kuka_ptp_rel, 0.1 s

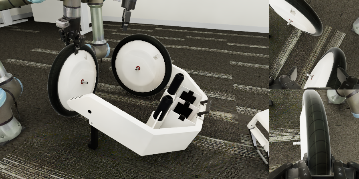R joints 116 -102 91 -71 -84 -61, 251 -78 378, -19 3 -98, -98 4 19, 45. L joints 57 -91 75 -72 -104 -61, 421 187 437, -16 -17 -97, -48 87 -7, 87. Camera 888 -900 707, -30 82 -49, 94 35 0

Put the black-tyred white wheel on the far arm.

R: GRIP(5.5)
L: PTP_REL {A1 -0.82, A2 -2.83, A3 4.29, A4 -3.75, A5 -2.71, A6 -7.25}
L: GRIP(87.6)
